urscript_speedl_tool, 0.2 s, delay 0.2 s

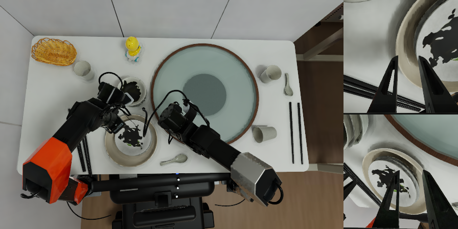R 14 745 94, -39 88 29, 73 48 -49, 24. L -174 764 112, 9 99 8, 69 -1 -73, 24. Camera 853, 5 98 17, 100 -5 0

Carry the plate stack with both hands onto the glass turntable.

speedl(in_tool([-0.119, 0.052, 0.028, -0.10, -0.16, -0.24]), a=5) # right
rq_move(182) # right
speedl(in_tool([-0.053, -0.011, 0.011, -0.28, -0.04, -0.32]), a=5) # left
rq_move(185) # left
